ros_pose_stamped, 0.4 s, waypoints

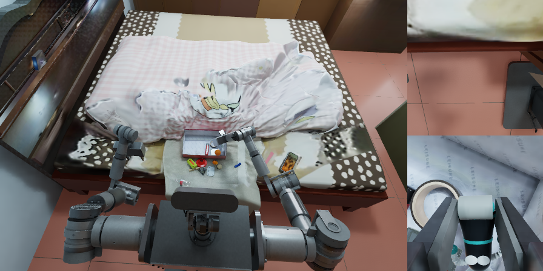R 658 -80 82, 46 25 -85, 46 -89 -2, 21. L 460 423 124, 1 -2 -100, 0 -100 2, 80. Camera -112 5 1263, 56 2 -83, 6 -100 2
right_pose: {position: {x: 0.6577, y: -0.0797, z: 0.0819}, orientation: {x: -0.935, y: -0.226, z: -0.263, w: 0.073}}
right_gripper: {position: 0.0211}
left_pose: {position: {x: 0.4604, y: 0.4230, z: 0.1238}, orientation: {x: 1.000, y: -0.001, z: 0.007, w: 0.008}}
left_gripper: {position: 0.0799}

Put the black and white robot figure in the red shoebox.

right_pose: {position: {x: 0.6574, y: -0.0823, z: 0.0548}, orientation: {x: -0.926, y: -0.263, z: -0.262, w: 0.060}}
right_gripper: {position: 0.0126}
